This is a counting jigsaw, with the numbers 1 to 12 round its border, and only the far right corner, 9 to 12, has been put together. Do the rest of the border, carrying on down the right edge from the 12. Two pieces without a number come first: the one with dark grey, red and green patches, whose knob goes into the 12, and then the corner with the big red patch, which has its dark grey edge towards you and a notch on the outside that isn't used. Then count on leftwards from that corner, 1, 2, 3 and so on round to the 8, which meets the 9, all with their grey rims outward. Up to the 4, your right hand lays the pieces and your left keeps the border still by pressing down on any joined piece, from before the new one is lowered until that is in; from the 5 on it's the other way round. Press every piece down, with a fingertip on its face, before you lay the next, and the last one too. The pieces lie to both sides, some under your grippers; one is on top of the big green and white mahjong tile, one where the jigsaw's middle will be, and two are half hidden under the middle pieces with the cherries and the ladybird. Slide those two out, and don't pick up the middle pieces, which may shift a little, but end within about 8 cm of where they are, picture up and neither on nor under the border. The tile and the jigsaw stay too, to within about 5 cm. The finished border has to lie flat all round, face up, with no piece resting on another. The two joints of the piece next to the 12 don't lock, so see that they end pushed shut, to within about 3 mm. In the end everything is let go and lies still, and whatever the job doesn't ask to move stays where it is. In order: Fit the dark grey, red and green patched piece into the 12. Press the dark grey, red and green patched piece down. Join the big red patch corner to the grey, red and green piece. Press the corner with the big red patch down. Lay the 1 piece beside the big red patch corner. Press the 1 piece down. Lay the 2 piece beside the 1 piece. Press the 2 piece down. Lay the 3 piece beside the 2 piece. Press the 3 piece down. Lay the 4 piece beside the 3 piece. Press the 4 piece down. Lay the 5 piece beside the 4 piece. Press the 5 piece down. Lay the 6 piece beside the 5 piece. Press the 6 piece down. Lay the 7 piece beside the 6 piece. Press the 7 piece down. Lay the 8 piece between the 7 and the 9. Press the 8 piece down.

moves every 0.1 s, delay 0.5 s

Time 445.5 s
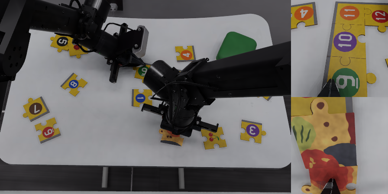C565 R527677309499600501595501469000 L508676355577563491485505401000

R503508497 L494513493497499506500
R503508497 L494513493497499506500
R503508497 L494513493497499506500
R503508497 L494513493497499506500
R503509497 L494513493497499506500
R503508497 L494513493497499506500
R503508498 L494513493497499506500
R501504499 L497505496497499506500
R499500501 L500498499497499506500
R499493501 L500495499497499505500
R500487500 L499492498497499503500
R499483502500492500540 L499487498
R496483505501483500540 L500481499
R493487509500465500540 L492477503500500498500
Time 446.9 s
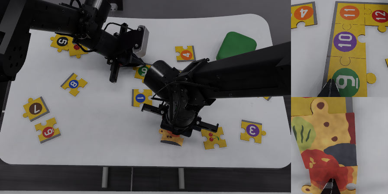C565 R527677309499600501595501469000 L508676355576564491485504401000

R491490512500452500536 L485474506501500494500
R489495514500441500523 L465473510501500491500
R489499514500435499510 L449471513500500489500
R488500514500432499500 L444471513500500488500
